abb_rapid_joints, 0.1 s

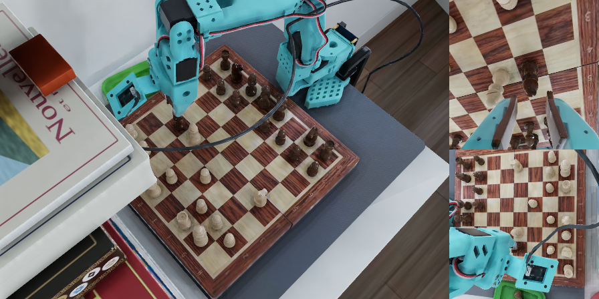R joints 17 8 -11 89 -88, 205 -75 94, 11 -3 -99, -29 -96 0, 16. Camera 357 203 573, -29 -33 -90, -74 67 0
MoveAbsJ [16.9,7.7,-10.7,88.8,-87.7], vmax, fine, tool0;
g_MoveTo 16.1;

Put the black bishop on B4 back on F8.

MoveAbsJ [16.9,7.0,-8.2,86.6,-88.0], vmax, fine, tool0;
g_MoveTo 15.3;
